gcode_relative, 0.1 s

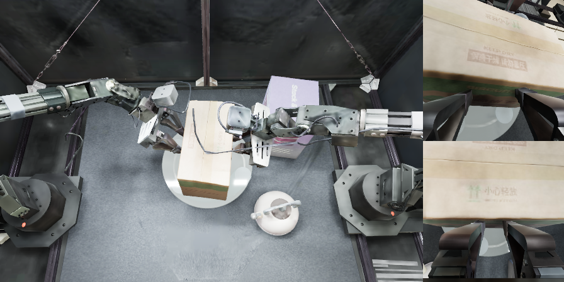R 119 -68 177, 13 59 -80, 99 -12 7, 21. L 140 71 167, -32 -69 -65, -94 13 33, 53. Camera -171 8 851, 41 -2 -91, -3 -100 1

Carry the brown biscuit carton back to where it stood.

T1 G91 G1 X8.5 Y8.3 Z11.3 A0.9 B0.1 C-0.7 S22.4
T2 G91 G1 X9.3 Y11.0 Z11.5 A-0.2 B0.2 C0.6 S53.4
